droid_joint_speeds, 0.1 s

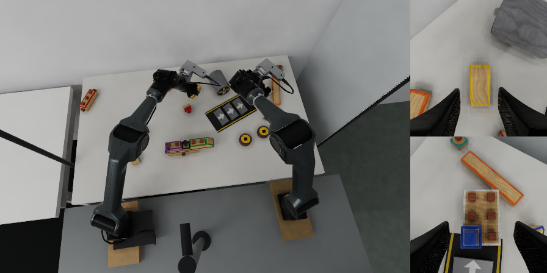R joints 20 120 -94 -32 68 88, 467 -259 103, 27 -43 -86, -84 -54 0, 81. L joints -29 139 -124 -11 47 21, 528 22 62, 37 -34 -86, -68 -74 0, 49. Camera -46 -5 908, 37 -2 -93, -9 -100 -2

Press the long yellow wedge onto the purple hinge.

[0.00, 0.00, 0.00, 0.00, 0.00, 0.00, 0.14, 0.00, 0.14, -0.07, -0.01, -0.07, 0.01, 0.48]
